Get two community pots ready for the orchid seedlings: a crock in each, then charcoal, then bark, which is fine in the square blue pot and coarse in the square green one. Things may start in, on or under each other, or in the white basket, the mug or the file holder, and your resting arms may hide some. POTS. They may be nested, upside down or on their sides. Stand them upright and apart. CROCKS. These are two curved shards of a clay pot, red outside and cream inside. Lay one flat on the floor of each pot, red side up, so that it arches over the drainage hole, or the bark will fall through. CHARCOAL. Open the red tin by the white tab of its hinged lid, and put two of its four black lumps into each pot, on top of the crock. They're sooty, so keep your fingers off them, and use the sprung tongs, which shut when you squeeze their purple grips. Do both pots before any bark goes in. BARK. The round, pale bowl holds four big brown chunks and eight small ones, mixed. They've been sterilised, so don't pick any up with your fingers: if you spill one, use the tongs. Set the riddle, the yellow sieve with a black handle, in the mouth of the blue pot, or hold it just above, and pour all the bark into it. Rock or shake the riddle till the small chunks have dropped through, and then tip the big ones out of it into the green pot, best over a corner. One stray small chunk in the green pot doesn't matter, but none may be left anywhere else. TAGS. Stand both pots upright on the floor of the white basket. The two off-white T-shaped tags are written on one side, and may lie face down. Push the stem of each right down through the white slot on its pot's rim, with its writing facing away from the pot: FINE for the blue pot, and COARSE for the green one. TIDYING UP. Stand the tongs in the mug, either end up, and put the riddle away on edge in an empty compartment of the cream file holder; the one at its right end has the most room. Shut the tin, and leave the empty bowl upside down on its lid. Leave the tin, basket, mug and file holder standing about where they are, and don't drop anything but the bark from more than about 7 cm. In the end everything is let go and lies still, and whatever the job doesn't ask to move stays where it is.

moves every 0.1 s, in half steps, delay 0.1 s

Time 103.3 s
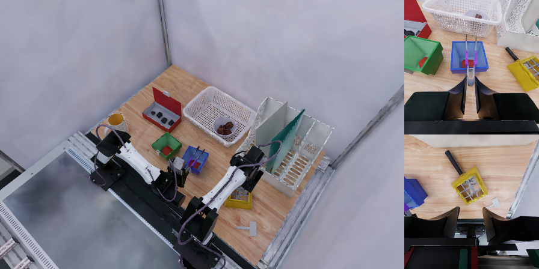C557 R543771362522594526577500436058 L479785388550530581586493450014

L496496508
L499496506
L499496503
L501496502
hold
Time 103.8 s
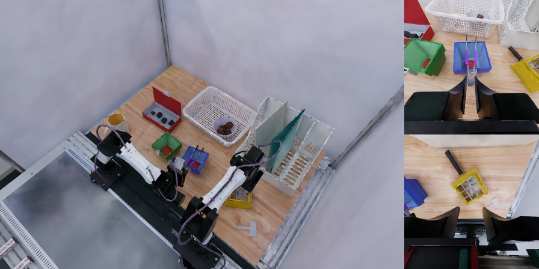C557 R543771362522594526577500436058 L479786389549530582586497450014

hold
L502496499
L502496499
L502496499
L502496499
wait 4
L500498500499500498527
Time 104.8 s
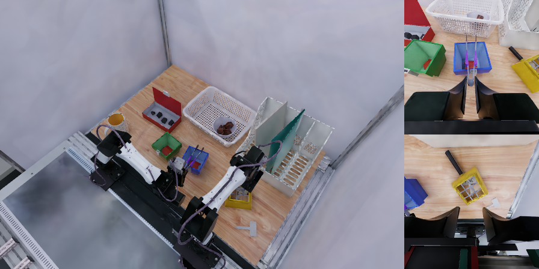C557 R543771362522594526577500436058 L479785389549529582586497450014

L502498499499500498527
L500498500499500498523
hold
hold
hold
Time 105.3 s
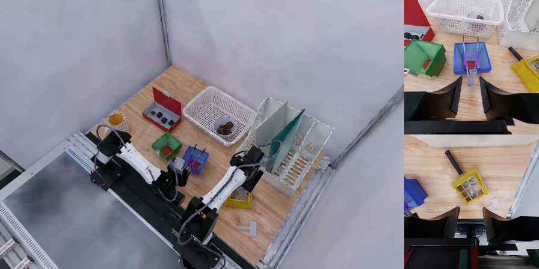C557 R543771362522594526577500436058 L479785389549529582586497450040

hold
L498476497
L496452493
L493424490
L497398488497500499500
L498408487502510506500
L495432489508520516500
